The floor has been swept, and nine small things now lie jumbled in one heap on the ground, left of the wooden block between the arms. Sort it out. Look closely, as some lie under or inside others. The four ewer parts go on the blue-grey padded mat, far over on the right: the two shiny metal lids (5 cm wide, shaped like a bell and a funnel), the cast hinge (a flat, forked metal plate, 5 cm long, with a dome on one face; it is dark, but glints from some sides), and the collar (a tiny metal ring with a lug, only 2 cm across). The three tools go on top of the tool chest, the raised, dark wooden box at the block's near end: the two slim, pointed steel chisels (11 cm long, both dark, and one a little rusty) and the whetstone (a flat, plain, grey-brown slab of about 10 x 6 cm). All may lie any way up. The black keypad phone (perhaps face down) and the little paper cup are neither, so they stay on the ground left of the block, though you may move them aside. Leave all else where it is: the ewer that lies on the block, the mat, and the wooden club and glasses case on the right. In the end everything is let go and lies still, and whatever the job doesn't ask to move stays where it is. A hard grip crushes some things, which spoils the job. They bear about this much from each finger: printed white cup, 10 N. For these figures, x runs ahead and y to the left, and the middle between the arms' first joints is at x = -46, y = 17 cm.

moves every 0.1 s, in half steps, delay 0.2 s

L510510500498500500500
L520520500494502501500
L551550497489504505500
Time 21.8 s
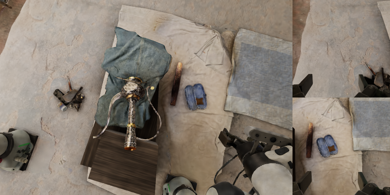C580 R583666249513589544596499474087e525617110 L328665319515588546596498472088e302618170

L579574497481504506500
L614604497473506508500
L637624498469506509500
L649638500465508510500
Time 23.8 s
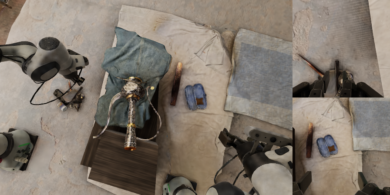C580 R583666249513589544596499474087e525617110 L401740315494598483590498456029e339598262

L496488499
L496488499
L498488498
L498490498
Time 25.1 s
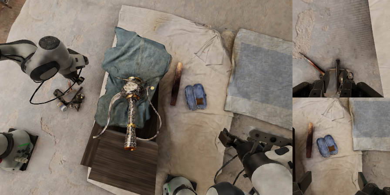C580 R583666249513589544596499474087e525617110 L401738315492598484590500457029e338598261

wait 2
L500514500
L497528497502502500500
L496556491
L495582487
L497592486500502500500
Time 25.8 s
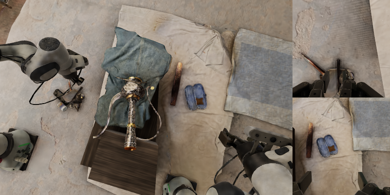C580 R583666249513589544596499474087e525617110 L400740314492599485590500456029e339598262

L501594487
L505582493
L505570497
L506556501
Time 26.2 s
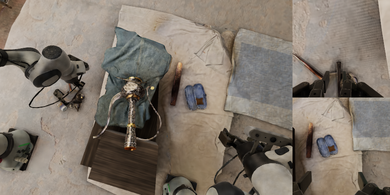C580 R583666249513589544596499474087e525617110 L398751312492599485589501455029e341601265

L504546501
L505538503
L505534503
L505530503
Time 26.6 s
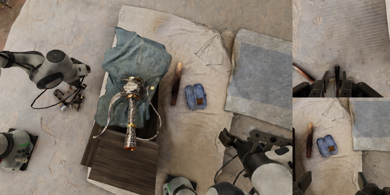C580 R583666249513589544596499474087e525617110 L398756311492599485589500455029e343603269

L505528503
L505526503
L505524503
L505522505
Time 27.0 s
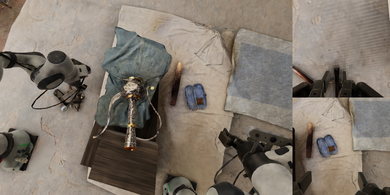C580 R583666249513589544596499474087e525617110 L398758311492599485589500455029e343604269

L505520505
L505520505
L505518505
L505514505498500500472
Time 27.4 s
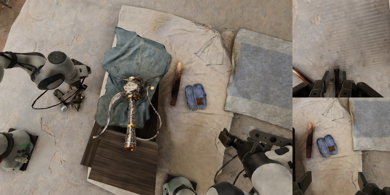C580 R583666249513589544596499474087e525617110 L398759311492599485589500455029e344604270

L507508505498500500472
L505502505500500500473
L500502502500500500487
L498502500500500500490
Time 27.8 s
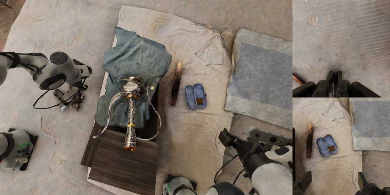C580 R583666249513589544596499474087e525617110 L399761311492599485589500455011e345606271

L498502500500500500490
L497490505500500500490
L495478507
L495450507
L493422506
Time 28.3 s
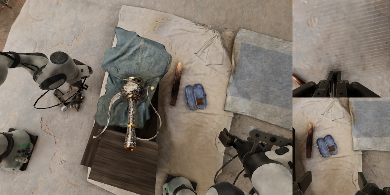C580 R583666249513589544596499474087e525617110 L399760311492599485589500455011e345605271

L494374491
L496334474
L505314429501498496490
L512310389503498493490
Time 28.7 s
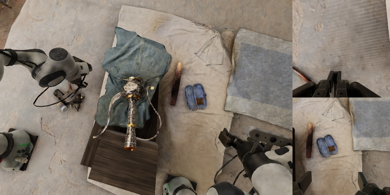C580 R583666249513589544596499474087e525617110 L400751314491598485590502456011e342602265

L511322354505498493490
L507336335507496494490
L502346332507492496490
L502352334507492496490
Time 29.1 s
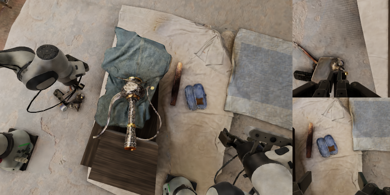C580 R583666249513589544596499474087e525617110 L406726299493599487590501457011e334593246

L503354339509490494490
L504356343508490492490
L507360345508490492490
L507362345508490492490
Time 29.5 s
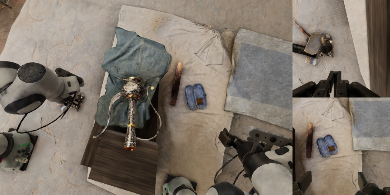C580 R583666249513589544596499474087e525617110 L410704277494599490592502460011e322590224

L509362344507492492490
L515360345507492492490
L530362348505492493490
L545368351505492493490
